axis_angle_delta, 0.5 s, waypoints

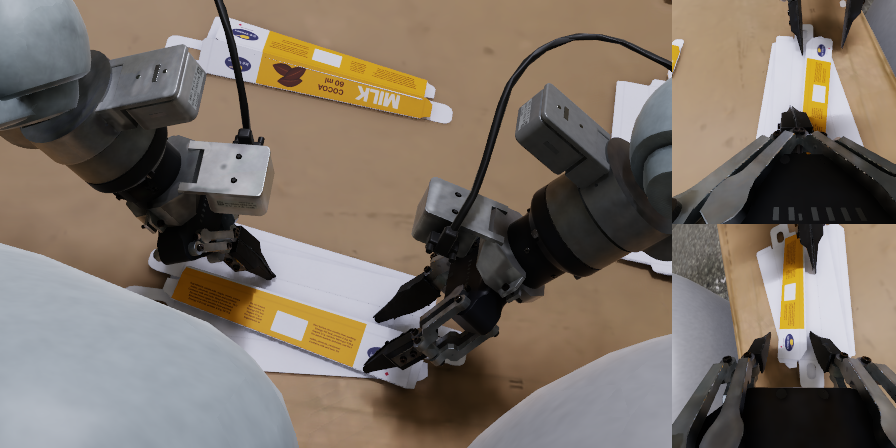R 345 30 26, -17 54 -82, 93 -19 -32, 52. L 395 121 12, -4 -65 -76, -100 7 -1, 0. Camera -50 191 844, 51 -12 -85, 7 -98 18

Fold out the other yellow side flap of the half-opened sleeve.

right position: -0.7 0.1 0.5; rotation: 0.02 0.97 -0.25 0.4; gripper: 5.2
left position: -0.2 0.3 -0.5; rotation: 0.87 0.39 0.30 0.7
